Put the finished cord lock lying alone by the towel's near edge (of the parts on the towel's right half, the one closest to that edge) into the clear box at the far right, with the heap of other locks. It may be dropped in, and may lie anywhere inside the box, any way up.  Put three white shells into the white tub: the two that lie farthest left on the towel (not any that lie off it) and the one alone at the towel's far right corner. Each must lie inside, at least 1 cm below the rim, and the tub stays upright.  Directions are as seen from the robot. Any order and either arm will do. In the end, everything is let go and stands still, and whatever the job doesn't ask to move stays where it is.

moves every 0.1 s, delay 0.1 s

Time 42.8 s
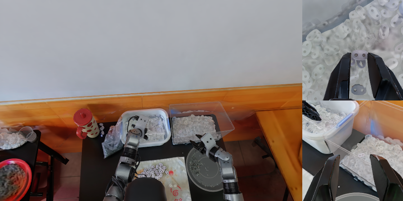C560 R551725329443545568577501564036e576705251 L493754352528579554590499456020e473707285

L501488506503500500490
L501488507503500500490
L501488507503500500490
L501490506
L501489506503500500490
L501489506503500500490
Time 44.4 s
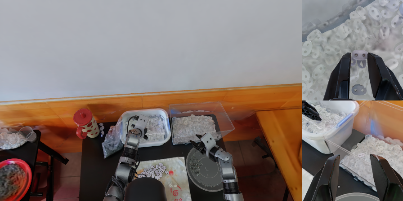C560 R551725329443545568577501564036e576705251 L493754352528579555590499456020e473707285

L501490506
L501490505
L501490505502500500516
L501489506503500500516
L502490506503500500513
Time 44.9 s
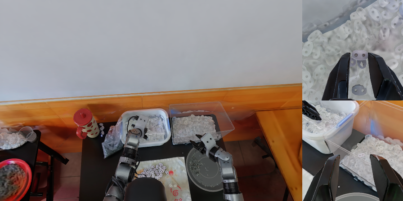C560 R551725329443545568577501564036e576705251 L493754352528579555590499456027e473707285

L502489506
L502490506
L502490505
L502490505
L502490505
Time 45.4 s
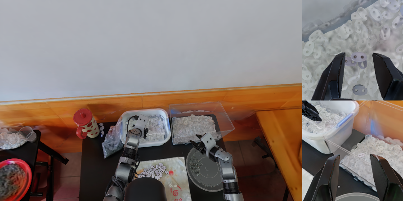C560 R551725329443545568577501564036e576705251 L492754352527579555590499457035e473708285

L502490505
L501477502507504498500
L500466498511507495500
L495447487520513491500
L490436477525518489500
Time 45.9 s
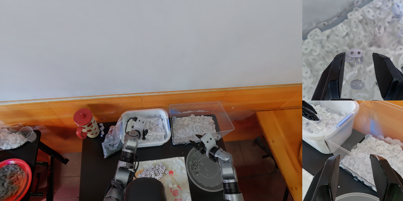C560 R551725329443545568577501564036e576705251 L492750350535574557588495453035e470714281

L487437463526523487500
L488441454525527485500
L491457457519524487500
L491465466516519490500
L496476483510511494500
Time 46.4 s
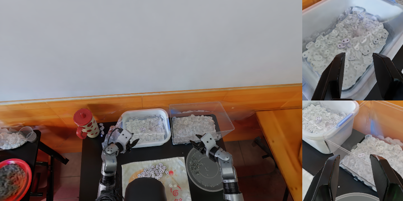C560 R551725329443545568577501564036e576705251 L483734332564549559569497428035e453727266

L498484494506505497500
L501489501504501498500
L499493502
L499494502
L500494502
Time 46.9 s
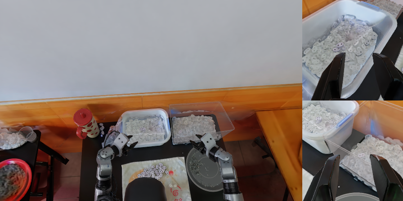C560 R551725329443545568577501564036e576705251 L482731329570543557564498423035e450728262

L500494502
L500494502
L500494502
L500494502
L500495502
L500496502
L500498501
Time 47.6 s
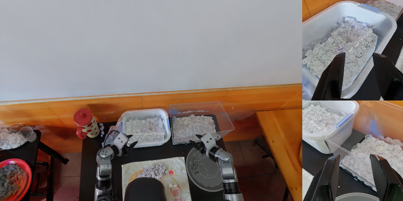C560 R551725329443545568577501564036e576705251 L482730329570542558564499423035e450727263

hold
hold
hold
hold
hold
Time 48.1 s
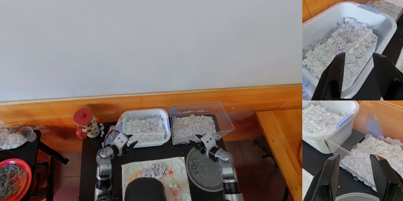C560 R551725329443545568577501564036e576705251 L482729329570541558564499423035e450727263

hold
hold
hold
hold
hold
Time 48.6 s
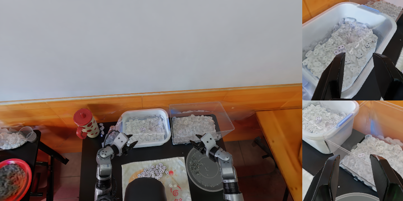C560 R551725329443545568577501564036e576705251 L482729329570541558564499423035e450727263

hold
hold
hold
hold
hold
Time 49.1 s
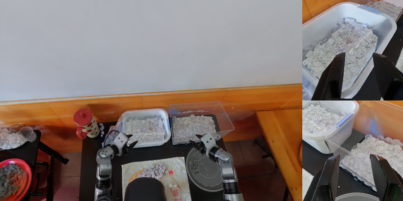C560 R551725329443545568577501564036e576705251 L482729329570541558564499423035e450727263

done
